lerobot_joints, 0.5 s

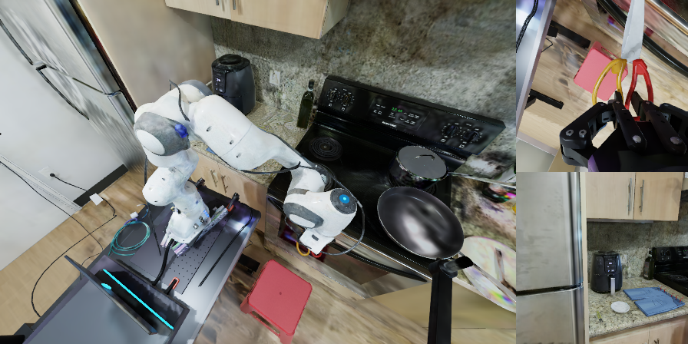R joints -83 10 -2 -122 0 131 67, 43 -554 105, 0 3 -100, 43 -90 -3, 22. Camera -260 -488 881, 54 27 -80, 44 -90 -1
{"j1.pos": -83.4, "j2.pos": 10.0, "j3.pos": -2.2, "j4.pos": -122.2, "j5.pos": 0.1, "j6.pos": 131.0, "j7.pos": 66.6, "grip.pos": 25}

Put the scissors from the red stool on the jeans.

{"j1.pos": -67.5, "j2.pos": 2.5, "j3.pos": 0.0, "j4.pos": -131.8, "j5.pos": 0.2, "j6.pos": 134.3, "j7.pos": 32.3, "grip.pos": 0}
